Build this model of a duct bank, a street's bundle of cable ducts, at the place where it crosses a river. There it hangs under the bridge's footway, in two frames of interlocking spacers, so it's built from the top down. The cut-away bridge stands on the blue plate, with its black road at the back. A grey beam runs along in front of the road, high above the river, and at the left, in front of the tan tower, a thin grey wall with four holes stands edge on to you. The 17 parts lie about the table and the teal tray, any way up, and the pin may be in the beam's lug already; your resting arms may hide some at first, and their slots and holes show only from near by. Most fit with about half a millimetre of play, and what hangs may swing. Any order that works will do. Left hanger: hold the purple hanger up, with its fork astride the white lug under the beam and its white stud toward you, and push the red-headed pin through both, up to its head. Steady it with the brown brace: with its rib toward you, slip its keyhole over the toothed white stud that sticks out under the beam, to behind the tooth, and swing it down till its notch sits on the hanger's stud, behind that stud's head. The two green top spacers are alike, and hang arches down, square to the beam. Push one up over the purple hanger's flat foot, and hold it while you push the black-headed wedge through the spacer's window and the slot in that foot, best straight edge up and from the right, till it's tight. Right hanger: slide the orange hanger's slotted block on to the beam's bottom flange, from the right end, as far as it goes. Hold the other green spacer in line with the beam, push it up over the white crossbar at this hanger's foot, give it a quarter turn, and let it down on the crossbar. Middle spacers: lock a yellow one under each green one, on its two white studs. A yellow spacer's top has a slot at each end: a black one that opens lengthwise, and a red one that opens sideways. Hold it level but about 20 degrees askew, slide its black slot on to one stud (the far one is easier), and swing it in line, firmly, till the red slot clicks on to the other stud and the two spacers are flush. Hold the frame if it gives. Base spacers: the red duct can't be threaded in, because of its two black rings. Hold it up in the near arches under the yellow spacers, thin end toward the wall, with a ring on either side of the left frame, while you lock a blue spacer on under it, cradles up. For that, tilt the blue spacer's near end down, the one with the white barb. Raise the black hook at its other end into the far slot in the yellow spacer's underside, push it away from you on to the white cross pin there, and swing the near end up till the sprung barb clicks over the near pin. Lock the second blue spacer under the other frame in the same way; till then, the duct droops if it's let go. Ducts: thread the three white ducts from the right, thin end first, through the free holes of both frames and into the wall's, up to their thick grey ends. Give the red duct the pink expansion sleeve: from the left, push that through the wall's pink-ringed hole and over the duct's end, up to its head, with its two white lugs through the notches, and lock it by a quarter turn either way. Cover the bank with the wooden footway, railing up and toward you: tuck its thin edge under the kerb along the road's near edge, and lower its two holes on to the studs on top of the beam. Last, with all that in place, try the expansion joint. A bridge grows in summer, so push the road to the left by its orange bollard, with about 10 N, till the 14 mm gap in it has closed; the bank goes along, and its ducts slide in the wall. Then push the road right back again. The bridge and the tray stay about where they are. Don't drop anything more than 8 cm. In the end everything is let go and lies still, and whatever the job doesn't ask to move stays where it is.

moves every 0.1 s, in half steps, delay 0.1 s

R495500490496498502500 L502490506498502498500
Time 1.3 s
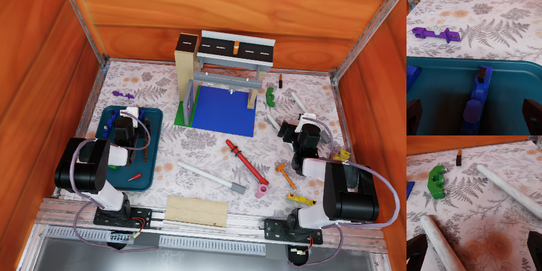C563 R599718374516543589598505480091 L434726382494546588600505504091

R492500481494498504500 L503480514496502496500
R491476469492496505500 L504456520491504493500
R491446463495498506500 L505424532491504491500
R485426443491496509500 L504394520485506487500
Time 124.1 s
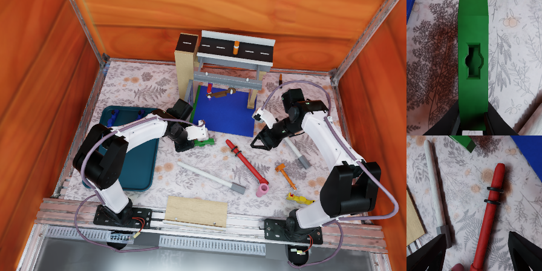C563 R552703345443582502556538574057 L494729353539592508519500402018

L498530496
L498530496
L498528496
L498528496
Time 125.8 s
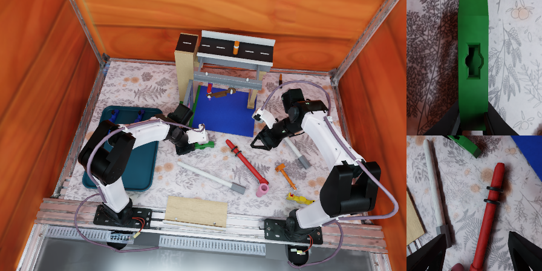C563 R552703345443582502556538574057 L495736353539592508519500402018

hold
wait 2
R509516513502504496500 L504488498500500498521
R516532525502510494500 L508474495500500498521
R528538550507520493500 L508476495500500498518
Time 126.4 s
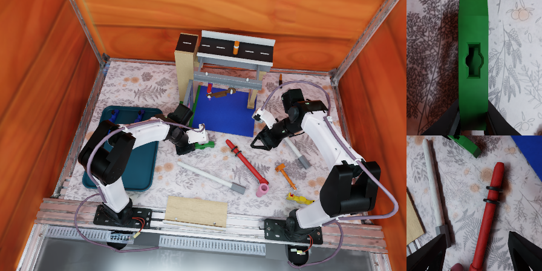C563 R552704345443582502557537573057 L495735353540591508519500402029

R540534573515530493500 L506476498
R557530608525542492494 L506474500
R567530633533552491494 L506474500
R577534652537558491500 L500464502
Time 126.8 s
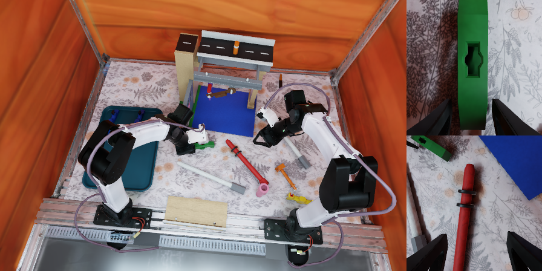C563 R556710352447584511565533568054 L495736353540591508520500402038

R581536662541564491500 L492452503
R584530670546566492500 L484432499
R586524676550568492500 L476416496
R589508685553568492500 L472420496
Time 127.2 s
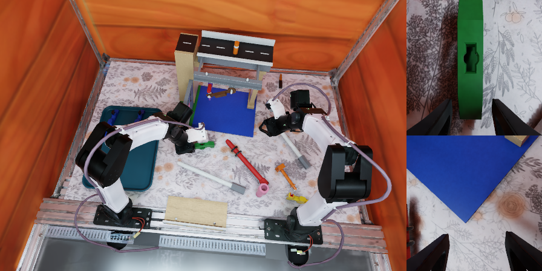C563 R569720373460583538585519548051 L494731352540591507520499402038

R592494693559570489500 L471432494
R596490693559570489500 L479458492
R600482695561572489500 L485474491
R596470695563570491500 L492480497
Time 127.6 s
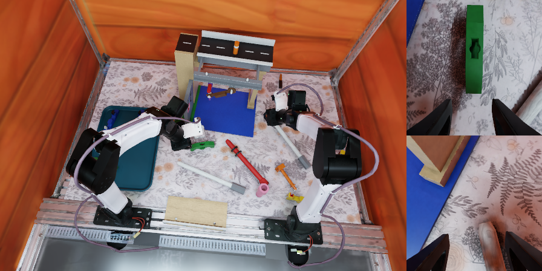C563 R579731395479577560597508524051 L491724352540591508521499402038

R592458689565568491500 L494480500
R582448666561560491500 L496478504504504498500
R574444644556552493500 L496478504506504498500
R559442608544540494500 L496490504
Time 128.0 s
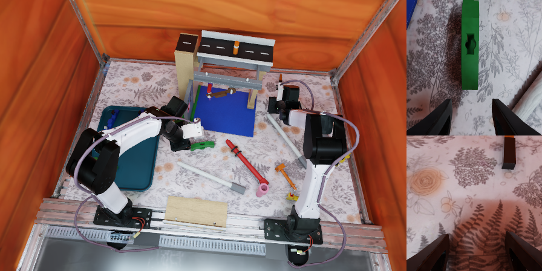C563 R590736417503564576600500497051 L490723351540591507520498402038

R545448579534530497500 L498508502502502500500
R529444556528520498500 L498516500
R522446542524516498500 L498518498
R515450537522512500500 L498518496
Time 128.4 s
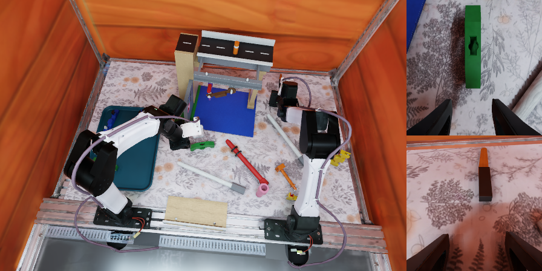C563 R595736425513558580599498485051 L490721352541591508519500402038

R515452535520510500500 L498518496
R513452535520508500500 L498518496
R511452535520508498500 L498518496
R508456529518506499500 L498518498
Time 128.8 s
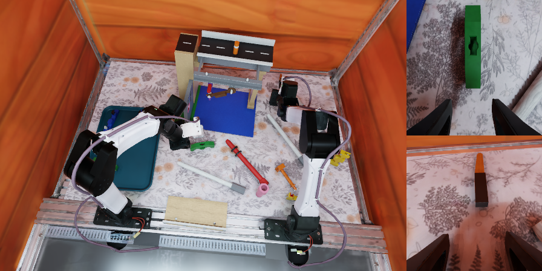C563 R596734427515556582599499483051 L490721352541591508519500402038

R505472518512504499500 L498518498
R505488508506502500500 L498516498
L498514498
L500506500
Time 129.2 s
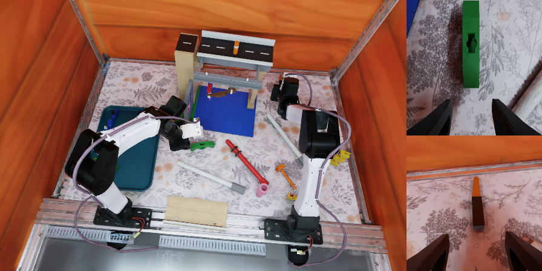C563 R597729430517550585598500481051 L490723351540591507519499402038

R498504498
R498504498
hold
hold
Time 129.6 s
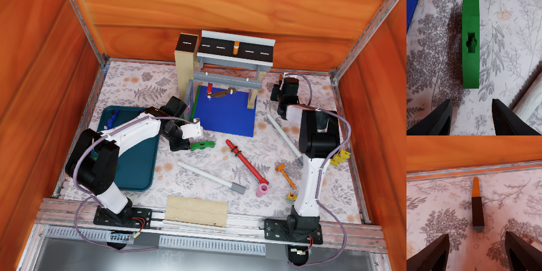C563 R597729430517550585598500480051 L490724351540591507519499402038

hold
R504506500500496502487
R508508503500494502487
R508510505502490502493
R512510505502490502500
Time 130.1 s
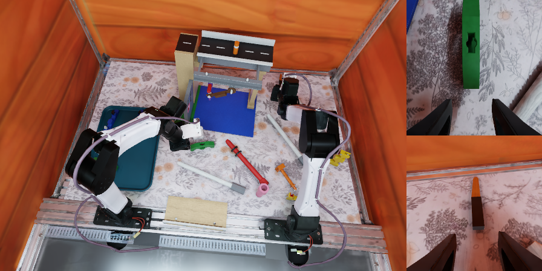C563 R597730430517550585598500480039 L490724351540591507519499402038

R508504505502490502500
R500498504502490502500
R494496504502490500500
R492496505502492500500
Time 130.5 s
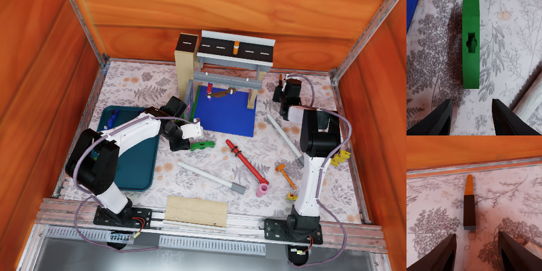C563 R599732430516550585598501481039 L490724351540591507519499402038

R494496502500492500500
R494496502500492500500
R496498502500494500500
hold
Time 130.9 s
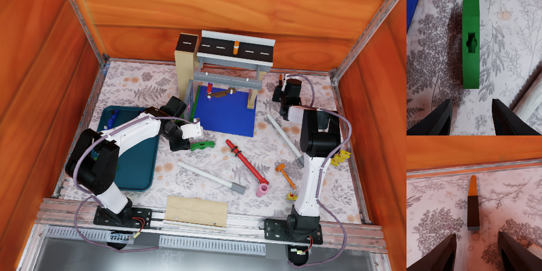C563 R599731430514549586598501483039 L490724351540591507519499402038

hold
hold
hold
hold
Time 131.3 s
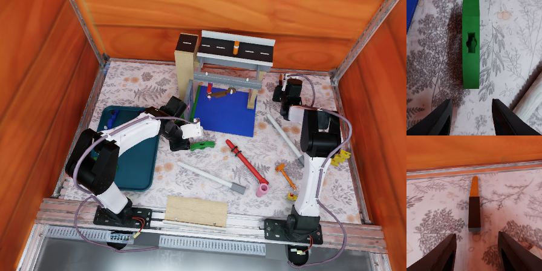C563 R599731431513549586599501485039 L490724351540591507519499402038

hold
R500510502496500500500
R500522504492500501500
R501530514492500501500
R502540520490500501500
R502542522490500501500
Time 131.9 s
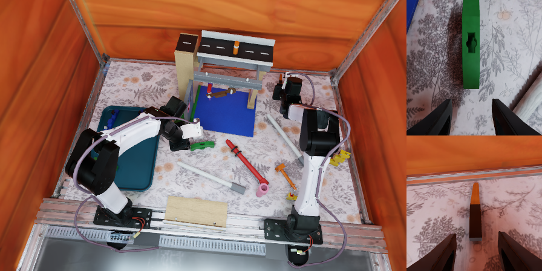C563 R599730433513548587599502485039 L490724351540591507519499402038

R502536520492500501500
R503528510492500501500
R502524506494500500500
R502522506494500500500
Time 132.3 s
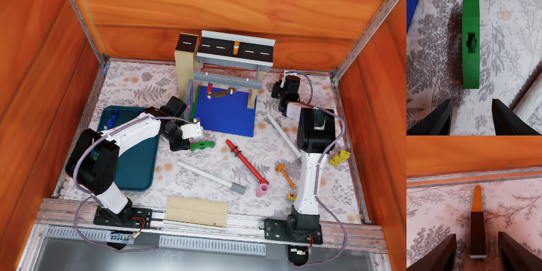C563 R599734438513548587599502485039 L490724351540591507519499402038

R503524508
R502524506494500500500
R502522506494500500500
R502522506
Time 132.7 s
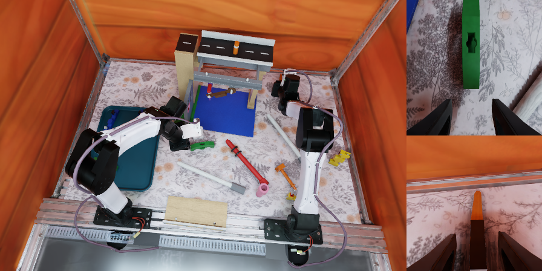C563 R599734440513547587599502485039 L490724351540591507519499402038

R500520502
R500520496494500500500
R499522492492500501500
R499522492492500501500
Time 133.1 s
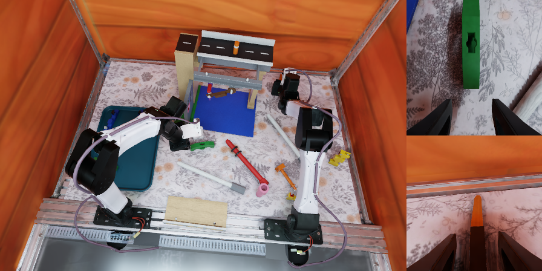C563 R600734442513546588599502485039 L490724351540591507519499402038

R499522492492500501500
R499522492492500501500
R499520492492500501500
R500514494
R500508496
hold
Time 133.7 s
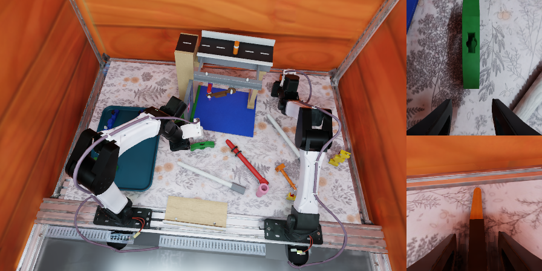C563 R600736441513549587599502485039 L490724351540591507519499402038

hold
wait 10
R500502498500500500461
R500502498500500500461
R498502498500500500483
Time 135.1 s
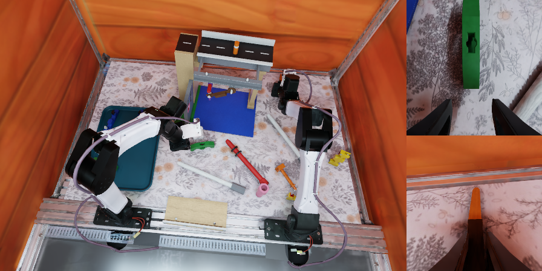C563 R600736441513549586599501484015 L490724351540591507519499402038

R498502498500500500487
R498502498500500500487
R498502498500500500487
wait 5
R498480500 L498488498500500496500
R498458502504500500490 L496476498498500494500
R500432500 L489444491495500488495
